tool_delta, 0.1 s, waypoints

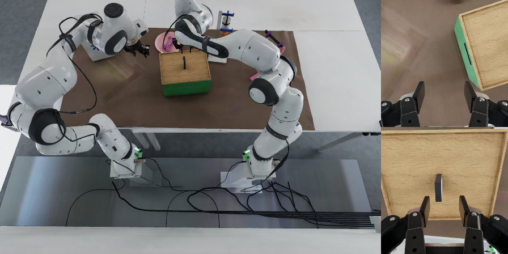R -17 915 799, 0 100 5, 99 -1 11, 44. L -255 878 738, 5 97 23, 98 0 -19, 58. Camera 1193, 1 93 36, 100 -1 0

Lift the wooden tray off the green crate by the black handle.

R492491519501496501501 L499500500500501500499
